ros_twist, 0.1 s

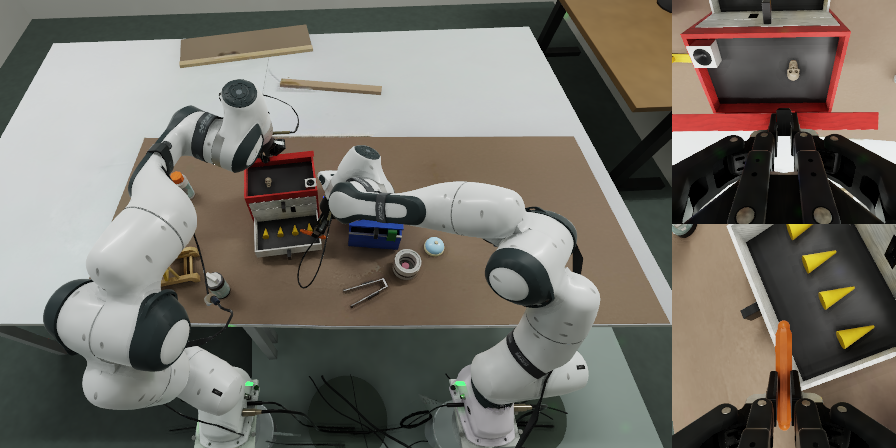R 428 116 118, -17 41 -89, 92 -26 -30, 12. L 566 255 319, 34 4 -94, -12 99 0, 13. Camera -143 49 1130, 51 0 -86, 0 -100 -1

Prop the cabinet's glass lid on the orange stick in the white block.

right_twist: {linear: {x: 0.006, y: -0.074, z: 0.065}, angular: {x: 0.14, y: 0.86, z: -0.65}}
right_gripper: {position: 0.000}
left_twist: {linear: {x: 0.000, y: 0.000, z: 0.000}, angular: {x: 0.00, y: 0.00, z: 0.00}}
left_gripper: {position: 0.000}
